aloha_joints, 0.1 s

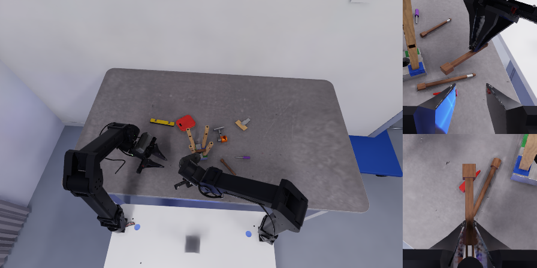R joints 64 91 59 -27 13 31, 203 24 82, 40 35 -85, 51 -85 -11, 8. L joints -3 99 63 -70 58 105, 239 139 121, -22 -84 -50, -97 21 8, 32. Camera -108 -41 973, 50 3 -86, 5 -100 0
[-0.049, 1.728, 1.098, -1.224, 1.016, 1.827, 0.37, 1.112, 1.592, 1.023, -0.468, 0.225, 0.540, 0.09]

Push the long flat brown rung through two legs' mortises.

[-0.101, 1.740, 1.028, -1.072, 1.056, 1.728, 0.37, 1.042, 1.408, 0.886, -0.370, 0.122, 0.320, 0.00]
